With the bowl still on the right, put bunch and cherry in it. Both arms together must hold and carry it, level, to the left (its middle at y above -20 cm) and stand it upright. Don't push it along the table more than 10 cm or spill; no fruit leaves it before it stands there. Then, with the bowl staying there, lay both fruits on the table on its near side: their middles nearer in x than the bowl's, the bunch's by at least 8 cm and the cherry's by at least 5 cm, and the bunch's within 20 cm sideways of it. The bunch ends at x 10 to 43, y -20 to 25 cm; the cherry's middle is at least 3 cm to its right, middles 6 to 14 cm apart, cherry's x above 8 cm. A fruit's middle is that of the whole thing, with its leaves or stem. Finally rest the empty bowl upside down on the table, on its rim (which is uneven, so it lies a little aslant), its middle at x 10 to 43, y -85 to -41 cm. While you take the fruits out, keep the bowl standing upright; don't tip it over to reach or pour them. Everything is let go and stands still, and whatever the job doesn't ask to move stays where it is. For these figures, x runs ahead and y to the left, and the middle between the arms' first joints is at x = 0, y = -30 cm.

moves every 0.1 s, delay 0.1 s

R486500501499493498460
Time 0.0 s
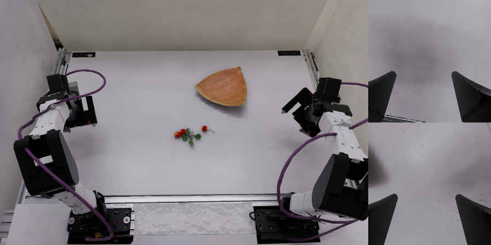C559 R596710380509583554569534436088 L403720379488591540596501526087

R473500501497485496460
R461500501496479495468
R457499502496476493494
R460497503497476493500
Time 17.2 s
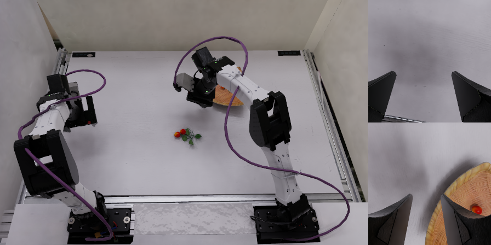C559 R514725406468594514508488599043 L403720379488591540596501526087

R471478458496484494500
R472482457496484494500
R474490456494484493500
R478497457493484491500
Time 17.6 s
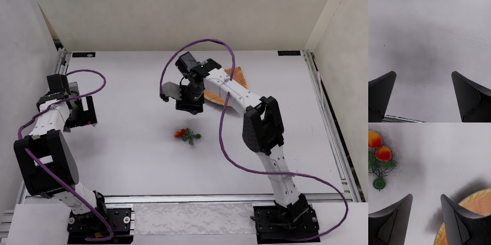C559 R504720395471595508493490599043 L403720379488591540596501526087

R485499467494488493500
R489505471494489493500
R494509474494491493500
R494509477494491493500
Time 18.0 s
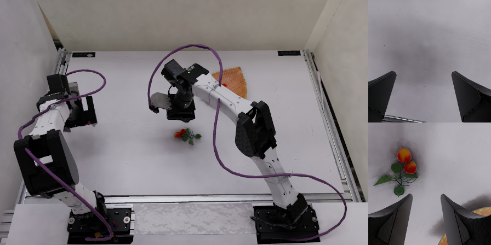C559 R498721387474597501483494598043 L403720379488591540596501526087

R494508480495492494500
R493505480496492495500
R494503480496492496500
R495502482497493496500
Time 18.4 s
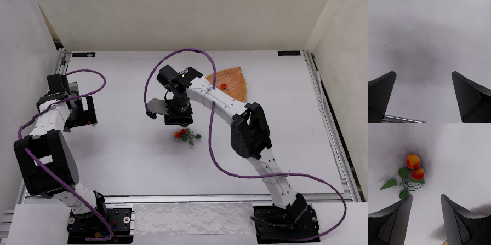C559 R496724384478597497478498598043 L403720379488591540596501526087

R495502485497493496500
R496503485497494496500
R496503485497494496500
R498502486497495497500
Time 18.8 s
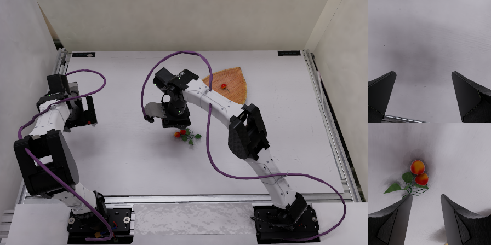C559 R494725382479598496475499597043 L403720379488591540596501526087

R500500488497495497500
R501500490497496497500
R501500490497496497500
R501499491498496497500
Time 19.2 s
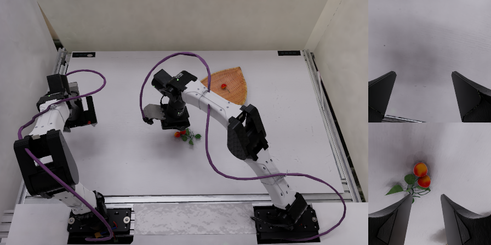C559 R494725382479598495474499597043 L403720379488591540596501526087

R501499491498496498500
R501498491498497498500
R501498490498497498500
R501498491498497498500
R501498491498497498500
R501498491498497498500
R501498491498497498500
R501498491498497498500
R501498491498497498500
R500498493498497499500
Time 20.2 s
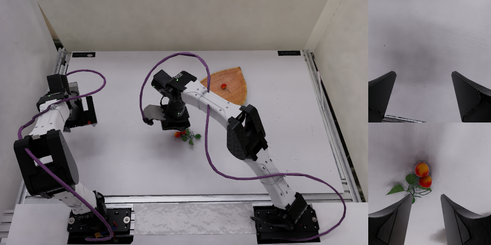C559 R494726381481598494473501596043 L403720379488591540596501526087

R500498496
R500498498
R499498499
R499498499
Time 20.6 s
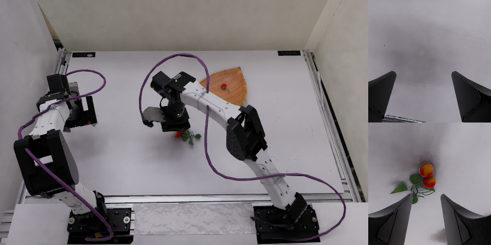C559 R494725380482598493472502596043 L403720379488591540596501526087

R499498499
R499498499
R499498499
R499498499
R499498500
R499498500
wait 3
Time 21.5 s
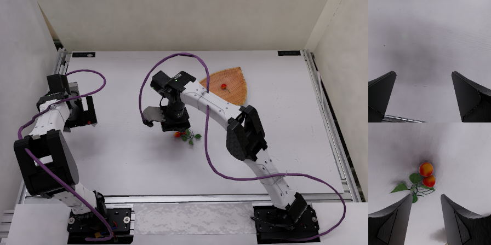C559 R494725380482598493471501596043 L403720379488591540596501526087

R493511498500503500500
R487523496500506500500
R485530496500506500500
R485536496500506500500
R491535498500505499500
R495529502500505500500
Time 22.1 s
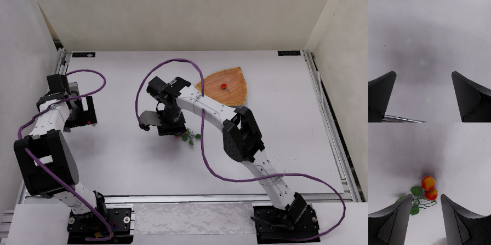C559 R490732377482598492474503596043 L403720379488591540596501526087

R498525504501504500500
R498523504501504501500
R500525503501503500500
R500525503501503500500
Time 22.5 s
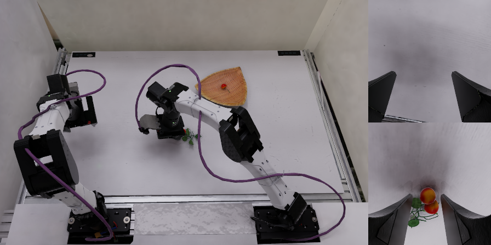C559 R490737377482598493475503597043 L403720379488591540596501526087

R499518503501503500490
R499513503501503500490
R500512502501503500470
R502512501500503499477
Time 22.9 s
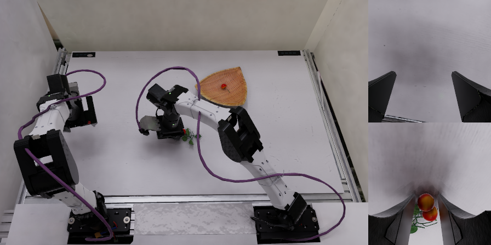C559 R489739378480598494475501597027 L403720379488591540596501526087

R503511500499502499484
R504511498499502499491
R504511498499502499491
R503512498499502498491
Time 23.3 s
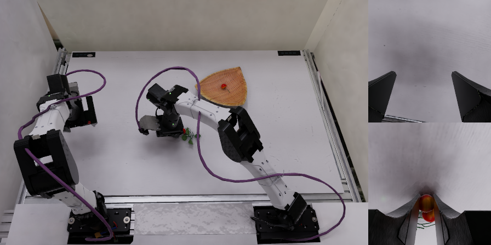C559 R489739379480598495475500597020 L403720379488591540596501526087

R504495498499503499490
R504478499499503499490
R506456501502507501490
R506435505505510503490
R516431514508513504490
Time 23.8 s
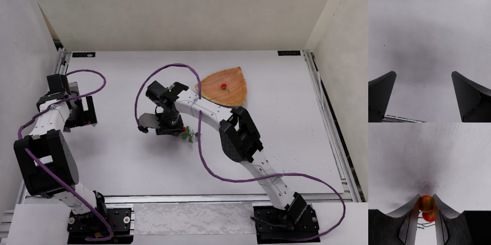C559 R489733379480598495477500597020 L403720379488591540596501526087

R525423525511515506490
R523437524510512506490
R529453531510512505490
R532471534509511504490
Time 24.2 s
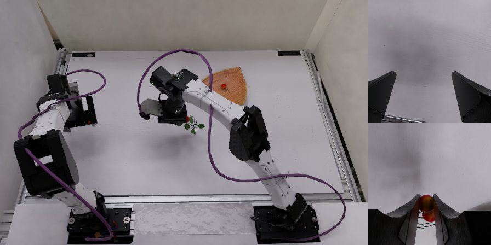C559 R494717384475597504487492599020 L403720379488591540596501526087

R534482536508511503490
R527486529507508503490
R525484534509508504490
R524483536511507505490
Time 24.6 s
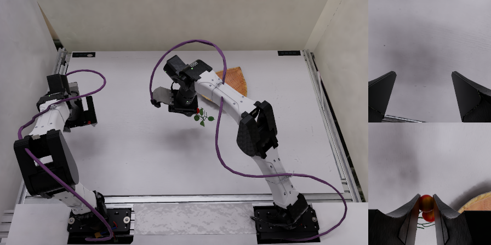C559 R503717392476597507496491600020 L403720379488591540596501526087

R528482541512507506490
R523482535511506505490
R525481538511506506490
R524482538512506506490
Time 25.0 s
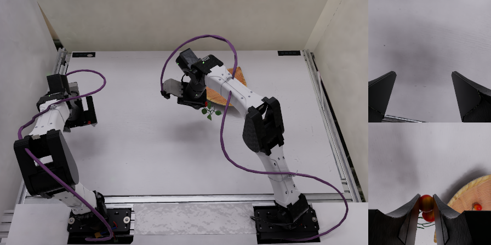C559 R511717401474596513503487599020 L403720379488591540596501526087

R527483541512506506490
R522483534511505505490
R524482536511505506490
R524483537511505506490
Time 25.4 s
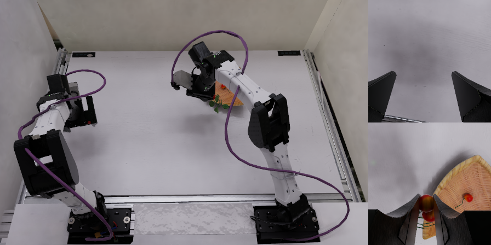C559 R519716409473594519508482598020 L403720379488591540596501526087

R524483538511505506490
R521484534510505506490
R518485532510504505490
R513486530510503505490
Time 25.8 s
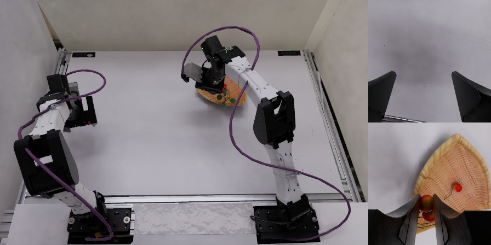C559 R527716417472593525514478597020 L403720379488591540596501526087

R509486529509503505490
R509488528508503505490
R509491526508503505490
R508497521506502504490
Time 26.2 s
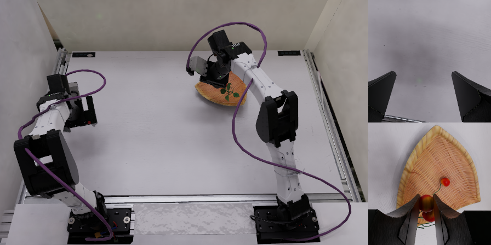C559 R530712422470590531517474595020 L403720379488591540596501526087

R507501518505502503490
R506501517504502503490
R506502517504502502490
R507502518504502502490
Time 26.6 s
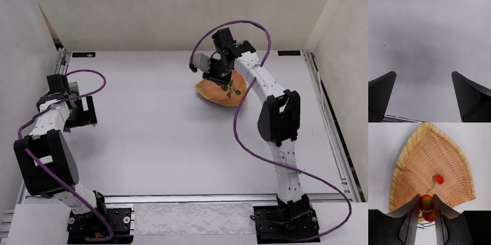C559 R532712424469590532518473594020 L403720379488591540596501526087

R506499517504502502490
R504497515505502502490
R502496513504501503490
R501497511504501502490
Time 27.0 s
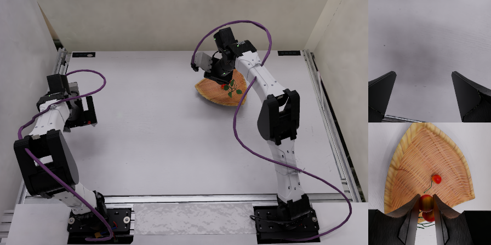C559 R533713426470590532519472594020 L403720379488591540596501526087

R501497511504501502490
R502497511504501502490
R502497511504501502490
R502497511504501502490
R501497511504502502490
R501497511504502502490
R501497510504501502490
R501497509503501502490
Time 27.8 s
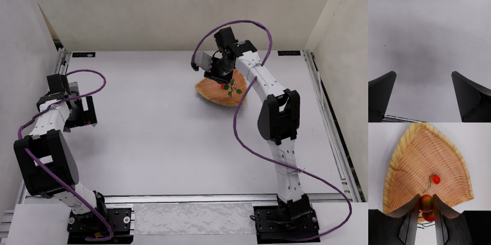C559 R533713426469589533519472594020 L403720379488591540596501526087

R501498508503501502490
R501498507503501502490
R501498507503501501490
R501498507502501501490
R502499506
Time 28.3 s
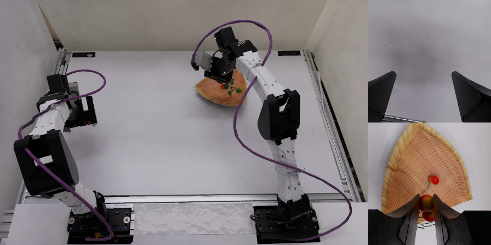C559 R533713427469589534519471594020 L403720379488591540596501526087

R501498506
R502500505
R502500505
R502500505
R502500505
R502500505
R502500504
R502500504
R502500504
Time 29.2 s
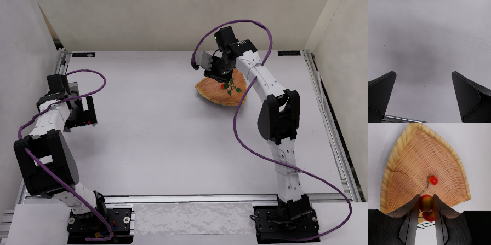C559 R532712427468588534519471594020 L403720379488591540596501526087

R502509504 L513499507501501496460
R502517505 L527497515502502491460
R502525505 L538496522502503487471
R502520505 L532495520502502488500
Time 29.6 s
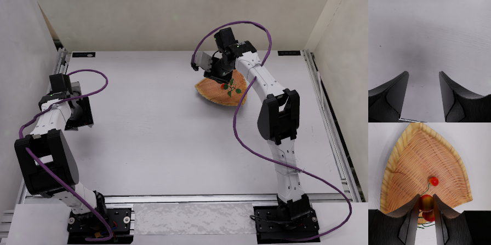C559 R533716427469589533519472594020 L409721381492591540597498523048

R501513507503501502490 L532492522503501487500
R501508509505501502490 L535491522503501486500
R501510508504501502490 L541491526504501484500
R502505506504501502490 L534492521503501486500
